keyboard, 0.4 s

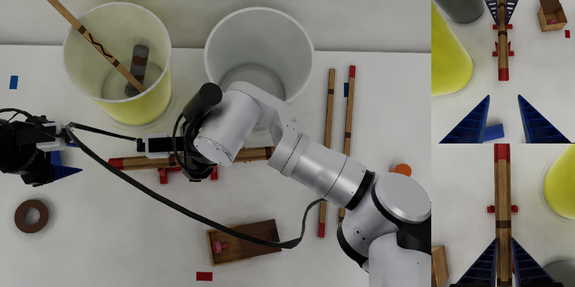R -66 941 204, -39 92 -1, -7 -2 100, 23. L -266 870 188, 62 78 5, 7 1 -100, 46. Camera 1034, 0 97 24, 100 0 0

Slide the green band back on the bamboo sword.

R> d3 r25 s2 z4 L> d2 f2 s1
